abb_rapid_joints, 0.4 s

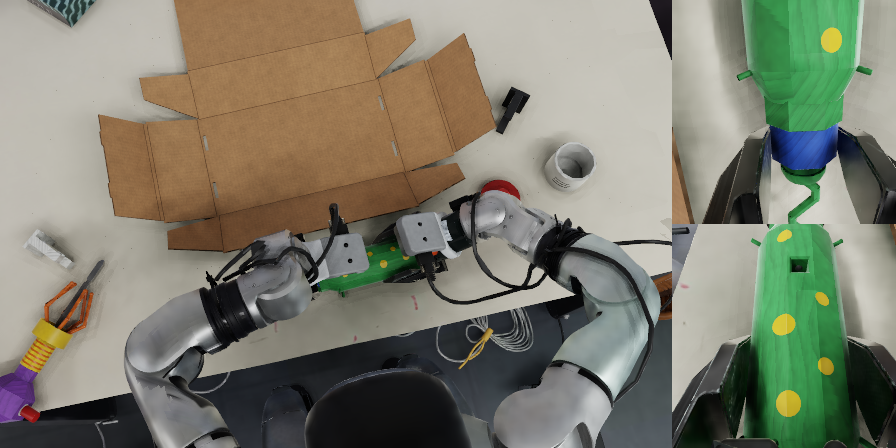R joints -61 -60 85 17 53 -19 50, 260 -76 30, -2 82 -57, 100 3 0, 50. L joints -77 34 -68 -12 -18 79 -57, 257 30 35, 0 -17 -99, -100 -2 0, 34. Camera 76 37 933, 27 -6 -96, -23 -97 0
T_ROB_R: MoveAbsJ [-60.9,-60.3,84.9,17.0,53.5,-18.6,49.9], vmax, fine, tool0;
T_ROB_R: g_MoveTo 49.9;
T_ROB_L: MoveAbsJ [-77.3,34.2,-68.2,-12.1,-18.2,78.5,-57.4], vmax, fine, tool0;
T_ROB_L: g_MoveTo 33.6;

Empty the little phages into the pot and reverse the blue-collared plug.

T_ROB_R: MoveAbsJ [-60.6,-60.4,85.1,17.8,53.6,-18.9,50.9], vmax, fine, tool0;
T_ROB_R: g_MoveTo 8.2;
T_ROB_L: MoveAbsJ [-76.5,37.7,-68.5,-14.0,-18.2,77.2,-57.9], vmax, fine, tool0;
T_ROB_L: g_MoveTo 0.0;
